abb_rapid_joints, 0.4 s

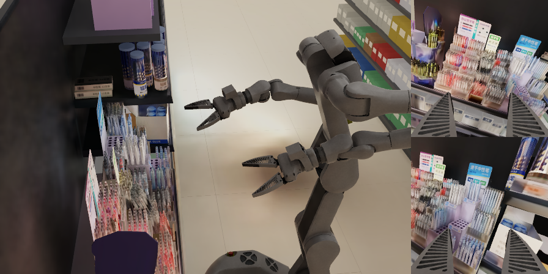R joints -115 -9 11 -150 -3 -20 21, 473 -192 281, 94 28 -17, 32 -91 25, 119. L joints 166 17 -16 -168 -36 -3 14, 316 263 302, 95 1 -32, 11 -95 28, 119. Camera 621 1561 1385, -10 -82 -56, -99 12 0
T_ROB_R: MoveAbsJ [-114.7,-9.5,10.5,-149.7,-3.2,-20.2,21.0], vmax, fine, tool0;
T_ROB_R: g_MoveTo 118.6;
T_ROB_L: MoveAbsJ [166.2,17.0,-15.8,-168.3,-36.2,-3.4,14.2], vmax, fine, tool0;
T_ROB_L: g_MoveTo 118.9;

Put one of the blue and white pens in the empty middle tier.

T_ROB_R: MoveAbsJ [-113.9,-3.2,-4.5,-147.2,-6.7,-17.1,14.0], vmax, fine, tool0;
